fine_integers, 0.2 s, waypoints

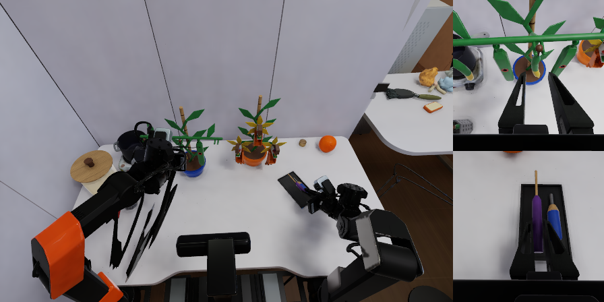R 331 -315 59, 77 42 -49, 48 -88 1, 12. L 370 136 264, 87 -14 -48, -15 -99 2, 29. Camera -88 -18 814, 64 -1 -77, -2 -100 -1
33070,-31456,5941,-24353,-6376,-14387,1159,37000,13621,26430,26175,-1844,15587,2904

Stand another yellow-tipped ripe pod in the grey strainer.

33272,-31021,3088,-24490,-6307,-14128,0,39228,13165,24922,26358,-1972,15543,3010
